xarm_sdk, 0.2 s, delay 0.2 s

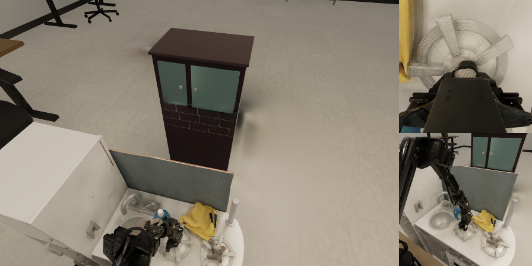R 304 19 40, -3 -1 -100, -100 -4 3, 23. Camera 126 -159 902, 63 25 -73, 36 -93 0
arm.set_servo_cartesian([304.5, 18.7, 39.9, 178.6, -0.2, -87.8])
arm.set_gripper_position(374)

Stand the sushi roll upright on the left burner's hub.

arm.set_servo_cartesian([308.6, 16.7, 38.1, 179.5, -0.4, -88.4])
arm.set_gripper_position(0)
